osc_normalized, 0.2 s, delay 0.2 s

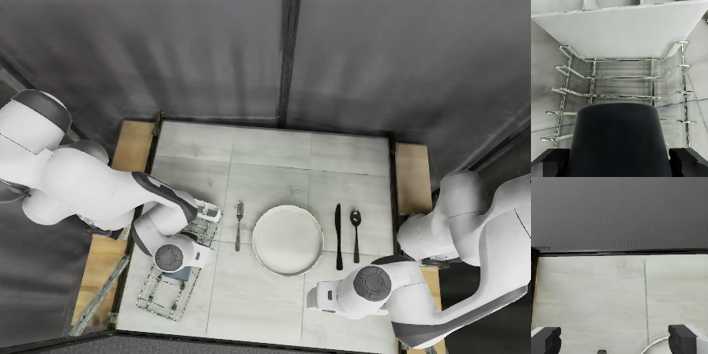R -257 -225 253, -17 -1 -99, -1 100 -1, 75. L -105 256 84, 26 9 -96, -18 -97 -14, 70. Camera -266 -5 1234, 34 2 -94, 9 -100 2

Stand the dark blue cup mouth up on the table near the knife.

[0.000, 0.000, 0.000, 0.000, 0.000, 0.000, -1.00, 0.006, -0.072, 0.098, 0.005, 0.001, -0.006, 0.23]
